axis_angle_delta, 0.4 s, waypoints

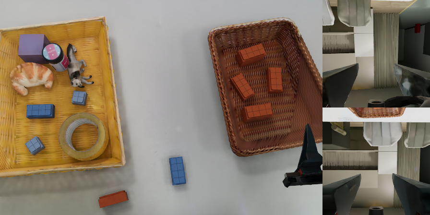R 242 -298 295, 93 -17 -32, 18 98 0, 52. L 252 229 352, 97 -8 -24, 8 100 1, 55. Camera 210 -22 802, 25 -6 -97, -24 -97 0

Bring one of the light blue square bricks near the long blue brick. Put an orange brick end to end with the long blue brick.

right position: 2.1 0.2 2.4; rotation: -0.04 0.99 0.15 13.9; gripper: 5.0
left position: 4.1 -1.5 2.6; rotation: 0.19 0.96 -0.18 14.1; gripper: 5.4
